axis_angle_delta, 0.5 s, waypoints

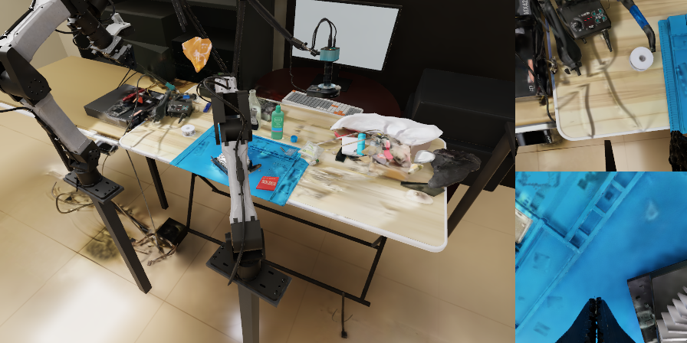R 407 14 50, 19 0 -98, -73 -67 -14, 3. L 276 349 317, 49 0 -87, -2 -100 -1, 94. Camera -328 -538 702, 64 39 -66, 52 -85 0

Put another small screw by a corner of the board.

right position: -0.3 -0.3 -3.9; rotation: -0.58 0.81 0.00 4.1; gripper: 0.0
left position: 0.0 0.0 0.0; rotation: -0.19 -0.95 -0.26 0.1; gripper: 9.4
